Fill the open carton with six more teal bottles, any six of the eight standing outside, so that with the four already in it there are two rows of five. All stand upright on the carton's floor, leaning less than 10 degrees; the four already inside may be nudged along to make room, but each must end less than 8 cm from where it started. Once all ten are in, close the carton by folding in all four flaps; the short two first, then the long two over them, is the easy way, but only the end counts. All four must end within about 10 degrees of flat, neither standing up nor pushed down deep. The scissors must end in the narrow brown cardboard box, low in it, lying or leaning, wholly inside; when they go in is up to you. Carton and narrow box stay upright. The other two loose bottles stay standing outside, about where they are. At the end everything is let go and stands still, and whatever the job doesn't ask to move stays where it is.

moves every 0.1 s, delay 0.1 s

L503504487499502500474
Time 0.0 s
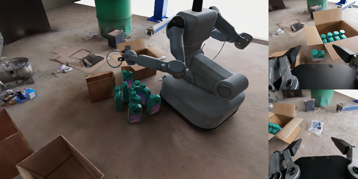C543 R642687663438560550564502577102e727636543 L478682553480557580597502522102e574638446

L506508474497503499474
L508516452495504499481
L512518440494507499495
L512522431493506498500
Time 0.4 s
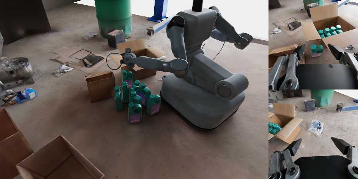C543 R642687663438560550564502577102e727636543 L483686538489561579599502513076e576633443

L511522431493506498500
L512523430492507498500
L512521430492507499500e498468489
L512520431493507500500e495464488
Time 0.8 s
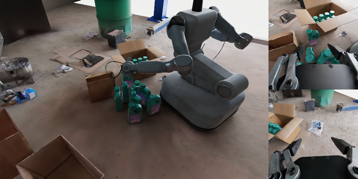C543 R642687663438560550564502577102e727636543 L489694511498568574600502501076e578624439

L515522429492507499500
L515522432492506498500
L513521435493506499500e486473494
L510524454495505499500e482474495
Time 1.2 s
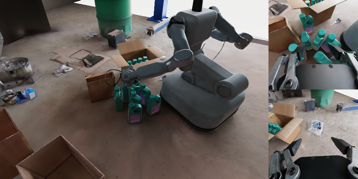C543 R642687663438560550564502577102e727636543 L495702485506574567599502489076e575615437

L511529468495503498500
L508529491
L503528505e489500501
L501516508e489496500
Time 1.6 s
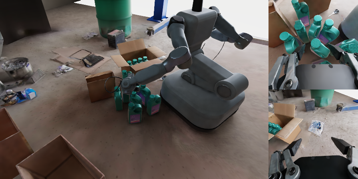C543 R642687663438560550564502577102e727636543 L497714480508577564599501486076e571611436

L503505501
L501501498
hold
hold
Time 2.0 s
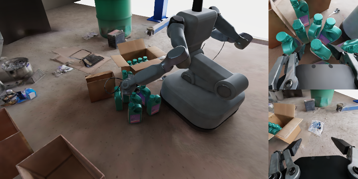C543 R642687663438560550564502577102e727636543 L498715480509577564599500486076e568611436

L501511503500501500500
L502522507
L502524510
L502522511
L501513507500501500460e494504502
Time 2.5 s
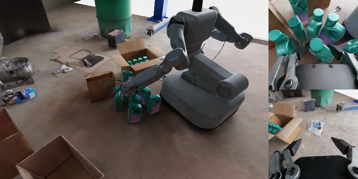C543 R642687663438560550564502577102e727636543 L499724483510577563599500485076e567614437

L500504503500501500460e495499500
L499500500500500500460
L501500499500500500460
L501500499500500500460
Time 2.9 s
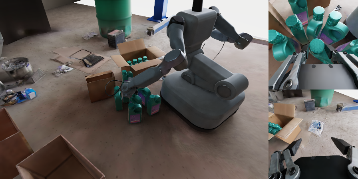C543 R642687663438560550564502577102e727636543 L499725484510577563599500484047e566614437

L500500499500500500460
L500485499
L500470500
L500448500
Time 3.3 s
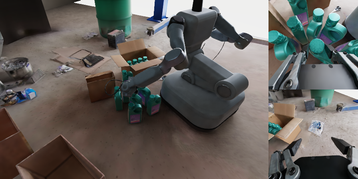C543 R642687663438560550564502577102e727636543 L499719484510577563599500485047e567610436

L501434501
L500427500e513449496
L500426501e512450498
L498430505
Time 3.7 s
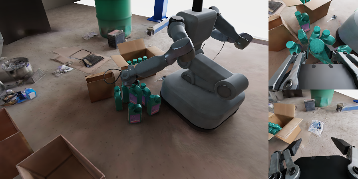C543 R642687663438560550564502577102e727636543 L499691484510576564599500485047e573595435

L493433511499499501490
L483443531500496501490
L477454545499494501490
L482462560500496501490e494507499
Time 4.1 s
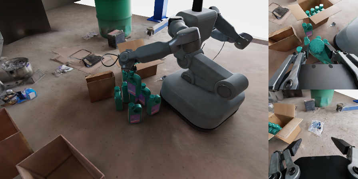C543 R642687663438560550564502577102e727636543 L492668494505577564600500493047e575585435

L488466565500498501490e492517498
L502474571501502501490
L516481573501505501490
L529489571501507501490e488519499
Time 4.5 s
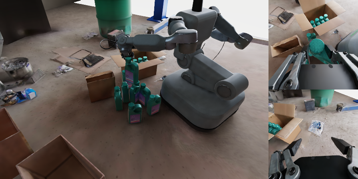C543 R642687663438560550564502577102e727636543 L491657521504577564600499494047e570588435

L534493569500509501490e483526500
L534493571501509501490
L534493570501509501490
L536493568501509500490
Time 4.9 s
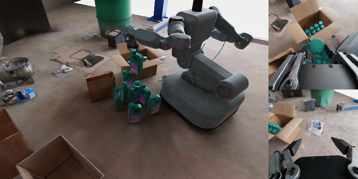C543 R642687663438560550564502577102e727636543 L503656549510577563599500484047e559594436

L536494568502509500490
L535495567504508500490
L536497566505508499490
L536500565508509498490
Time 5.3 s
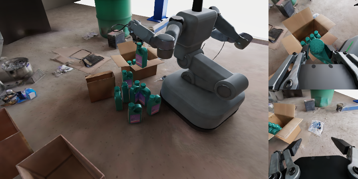C543 R642687663438560550564502577102e727636543 L517654577517574565597500474047e539597443

L536502565511509497490e447496530
L535506564509508496490e443493539
L536511562506507496490
L534511562500507499490
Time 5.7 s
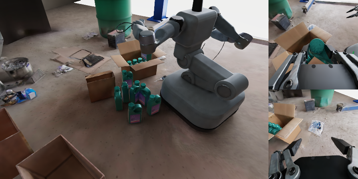C543 R642687663438560550564502577102e727636543 L531655605527563572593500464047e515597461

L533511562495508502490
L530507563493508504490
L527507561490507505490
L519503549492505505490
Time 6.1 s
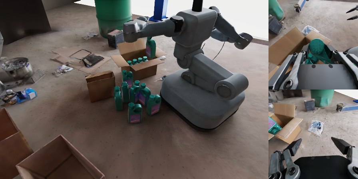C543 R642687663438560550564502577102e727636543 L544661630532573560589498454047e494593493

L513500537495503505490e489477563
L504499519497501503490e496480532
L498498506
L497500501
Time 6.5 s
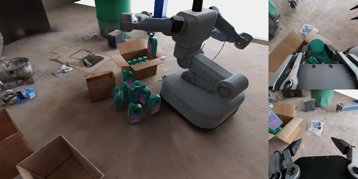C543 R642687663438560550564502577102e727636543 L548661639531577556588500452047e488589513

hold
hold
L500512500
L500525500
L501538498
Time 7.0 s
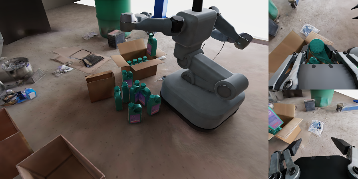C543 R642687663438560550564502577102e727636543 L548665639531577556588500452047e488589515

L501540498e499497511
L501549496e499498515
L499556495
L500562493
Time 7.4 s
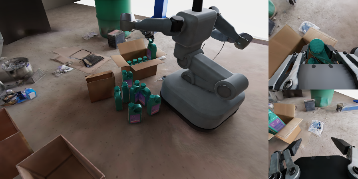C543 R642687663438560550564502577102e727636543 L548683639531576557588501452047e488592520

L502563493
L502564493
L501564493e502517527
L500554494e503511527
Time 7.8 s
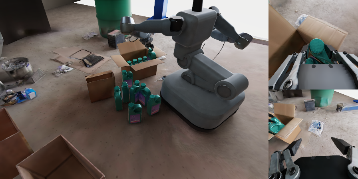C543 R642687663438560550564502577102e727636543 L550708638531576557588500452047e488600527

L498543495
L498531497
L499525498
L499513500e502497515
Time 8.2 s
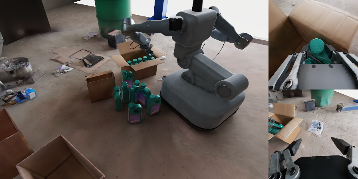C543 R642687663438560550564502577102e727636543 L549722636531577556588500452047e489603535

L499505500e501493512
L498500501
hold
hold
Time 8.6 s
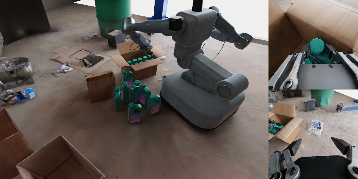C543 R642687663438560550564502577102e727636543 L549723636531577556588500452047e489603537

hold
L500499501501500500514
L500499500500500500510
L500500499500500500508
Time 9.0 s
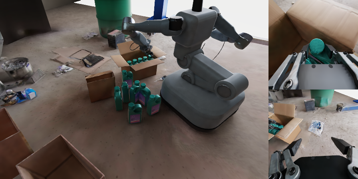C543 R642687663438560550564502577102e727636543 L549723636531577556588500452055e489603537

hold
hold
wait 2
L499486497
L498472496
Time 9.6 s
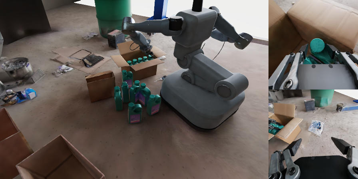C543 R642687663438560550564502577102e727636543 L549722635531577556588500452056e489601534

L495456485500497500500
L493449473501494500500e496470450
L491455455501490499519e501477430
L488465442500487499519
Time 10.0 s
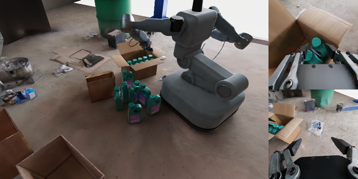C543 R642687663438560550564502577102e727636543 L543704625524577559592501461062e490594514

L488475435500486499514
L488477436501486499500
L487484435500484499500
L487487436500484498500
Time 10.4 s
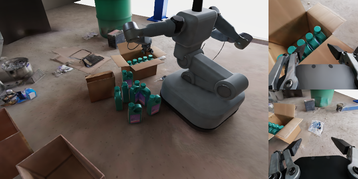C543 R642687663438560550564502577102e727636543 L535696597510577563598502482075e507595473

L487494435501484498500
L482499435501482499500
L482506432499483499500e592475455
L481510432499483500500e586471471
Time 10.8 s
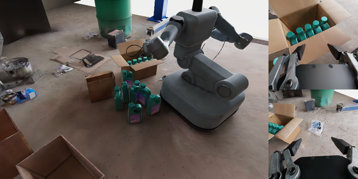C543 R642687663438560550564502577102e727636543 L528695570496576565600500506075e545597442

L480513430499483500500
L480515429499483499500
L478516427498483499500e574488498
L478515427498483500500e574500502
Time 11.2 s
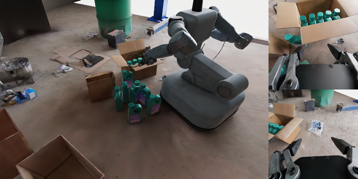C543 R642687663438560550564502577102e727636543 L520700542482577562596499528075e575588436

L476513431500483501500
L479513432499484500500
L482520447498487499500e532516506
L483525465499490500500e521529503
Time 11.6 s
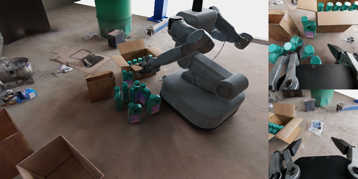C543 R642687663438560550564502577102e727636543 L512706516469577555588500548075e593589437

L485526491501494500500
L490528502
L495516506
L498506501
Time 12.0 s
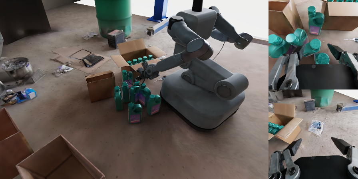C543 R642687663438560550564502577102e727636543 L508715515466577555585500553075e595598437

hold
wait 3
L498511503
L496522507
L495524510
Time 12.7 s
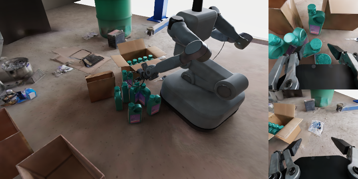C543 R642687663438560550564502577102e727636543 L507719516466577554585500553075e592602437

L494523509
L496513505500499500460
L499504501500499500460
L501500500500500500460
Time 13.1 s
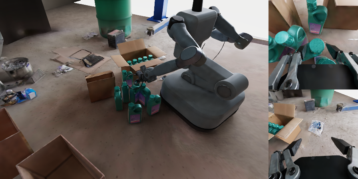C543 R642687663438560550564502577102e727636543 L505725518466577554585500553048e589608437

L500500500500500500460
L500500500500500500460
L500500500500500500460
L501486501
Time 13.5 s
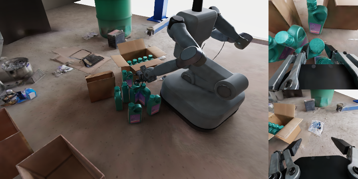C543 R642687663438560550564502577102e727636543 L505725518466577554585500553048e590607437

L501471502
L502449510501504501490
L504436516501507501490
L505432524500510501490
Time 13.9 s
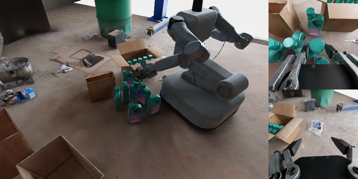C543 R642687663438560550564502577102e727636543 L506708521469577556587499550048e593599437

L507432529500513501490e511478503
L508432532500514501490e513490503
L505431531500513502490
L506432531500513502490
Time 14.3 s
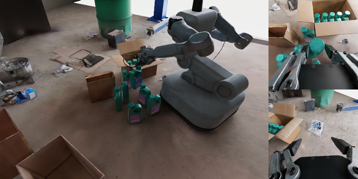C543 R642687663438560550564502577102e727636543 L510681533479577561594499534048e594591437

L507434530500514502490e492501498
L508436533500516502490e479507495
L506436538501516502490
L510449548500521502490
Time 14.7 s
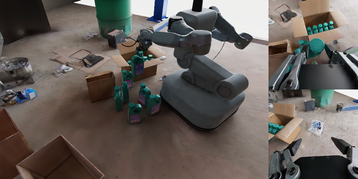C543 R642687663438560550564502577102e727636543 L514655546493577564599498513048e582589436

L513460556499526503490
L516479561500529501490
L516493565501529501490
L518505566500529500490
